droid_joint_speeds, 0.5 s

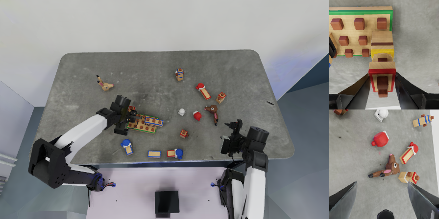R joints -18 33 33 -47 -29 -95, 213 -284 153, 70 28 -66, 71 -15 69, 65. L joints -27 83 52 -28 -9 168, 330 169 94, 49 -10 -87, 21 98 1, 31. Camera -90 -9 918, 48 0 -88, 0 -100 0

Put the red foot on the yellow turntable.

[0.00, 0.00, 0.00, 0.00, 0.00, 0.00, 0.26, 0.00, 0.02, -0.04, 0.06, 0.00, 0.00, 1.00]
